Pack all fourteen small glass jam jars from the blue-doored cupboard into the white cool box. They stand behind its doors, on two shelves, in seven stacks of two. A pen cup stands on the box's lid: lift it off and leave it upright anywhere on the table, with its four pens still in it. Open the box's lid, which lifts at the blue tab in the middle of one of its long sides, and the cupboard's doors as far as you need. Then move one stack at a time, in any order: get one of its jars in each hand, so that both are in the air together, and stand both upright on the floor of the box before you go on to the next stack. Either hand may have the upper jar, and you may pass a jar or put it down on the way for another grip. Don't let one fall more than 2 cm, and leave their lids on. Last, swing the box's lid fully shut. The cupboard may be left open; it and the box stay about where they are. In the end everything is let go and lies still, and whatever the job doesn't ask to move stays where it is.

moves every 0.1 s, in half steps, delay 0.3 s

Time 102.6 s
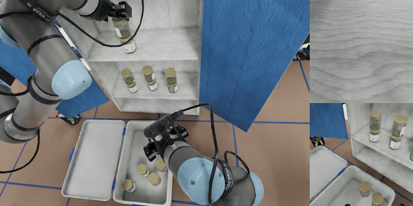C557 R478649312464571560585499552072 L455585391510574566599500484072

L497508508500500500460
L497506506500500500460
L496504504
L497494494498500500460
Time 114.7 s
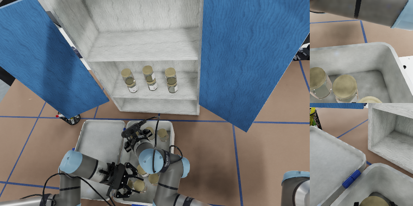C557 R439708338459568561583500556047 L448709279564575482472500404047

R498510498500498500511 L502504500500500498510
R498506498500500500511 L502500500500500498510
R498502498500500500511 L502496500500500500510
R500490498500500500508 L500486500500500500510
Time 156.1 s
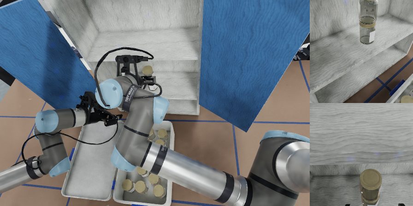C557 R463647377511568572599500484072 L425679358553571546566500425071

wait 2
R501504506
R502506514
R506514538
R509518559
R511524575
R512528585
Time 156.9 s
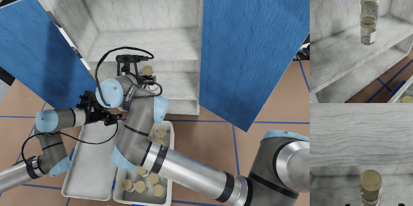C557 R463647378511568572599500485072 L425679358553571547567500425071

R511532581
R511536575
R509534559
R507530547
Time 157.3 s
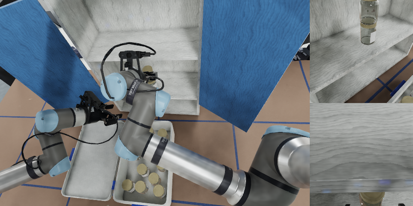C557 R464650386511568572599500485072 L425679358553571547566500425071

R506520532
R502512520
R501506512498498500460
R501500506498498500460
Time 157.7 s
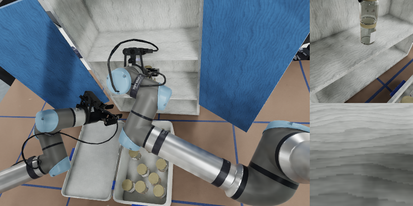C557 R465655394511568572599500485072 L425679358553571547566500425071

R500498504498500500460
hold
R500490496500500500460
R499484490500500500460
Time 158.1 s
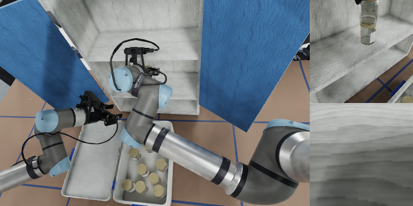C557 R466656395511569572599500485065 L425679358553571547566500425071

R497478470500500500460
R493472455502500500460
R487474421
R484480393
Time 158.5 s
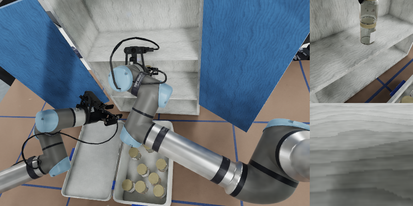C557 R466655395511569572599500485047 L425679358553571547566500425071

R484488377500496500490
R485492369500492500490
R491506370500482500490 L506498503502498500500
R495518374500472500490 L513496507502494500500
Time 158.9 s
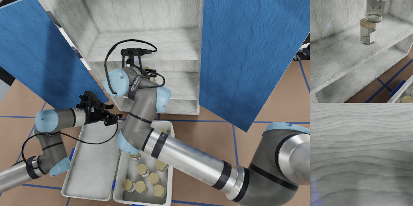C557 R464651388511569572599500485047 L425679358553571547566500425071

R504538375500458500490 L530488515502484500500
R507552372500444500490 L547482525504476500500
R514572357500428500490 L575470538504462498500
R518586343500414500490 L598460547506452495500
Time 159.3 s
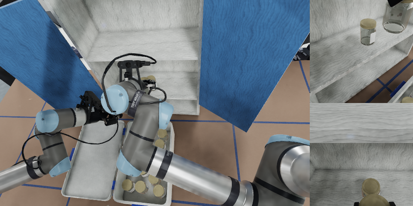C557 R463651373506569573600500491047 L426679358552571547567500426071

R523596330500402500490 L623450558507438495500
R525600320500396502490 L641444568509428495500
R524596326500400502490 L645442570509426495500
R523588332500404502490 L643440568509428495500
